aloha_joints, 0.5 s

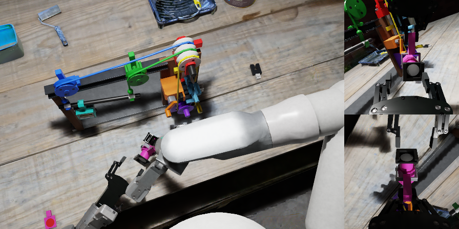R joints 117 25 -105 -115 23 46 59, 378 -5 232, 37 13 -92, 70 61 36, 14. L joints -53 71 106 -118 -21 -34 25, 357 78 176, 60 -79 10, -71 -59 -37, 55. Camera 119 34 1067, 37 -12 -92, -31 -95 0
[-0.920, 1.242, 1.847, -2.052, -0.369, -0.600, 0.432, 0.79, 2.049, 0.442, -1.834, -2.006, 0.398, 0.807, 1.036, 0.20]

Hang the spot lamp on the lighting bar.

[-0.864, 1.203, 1.767, -2.041, -0.363, -0.565, 0.427, 0.80, 2.042, 0.391, -1.810, -1.973, 0.414, 0.852, 1.029, 0.00]
